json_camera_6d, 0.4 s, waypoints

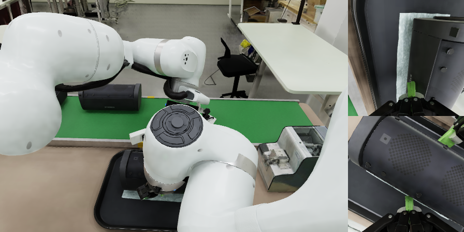R -32 194 593, -10 53 84, 89 -34 32, 0. L -23 116 696, -24 97 5, 10 7 -99, 0. Camera 576, 1 -79 -62
{"right": {"position": [-0.032, 0.194, 0.593], "rotation": [-0.454, -0.779, 0.432, 0.885, -0.340, 0.318], "gripper": 0.000}, "left": {"position": [-0.023, 0.116, 0.696], "rotation": [0.966, 0.233, 0.116, 0.102, 0.072, -0.992], "gripper": 0.000}}

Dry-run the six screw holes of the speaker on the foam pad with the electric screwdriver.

{"right": {"position": [-0.034, 0.198, 0.586], "rotation": [-0.453, -0.785, 0.423, 0.885, -0.339, 0.318], "gripper": 0.000}, "left": {"position": [-0.021, 0.110, 0.702], "rotation": [0.966, 0.231, 0.113, 0.100, 0.064, -0.993], "gripper": 0.000}}
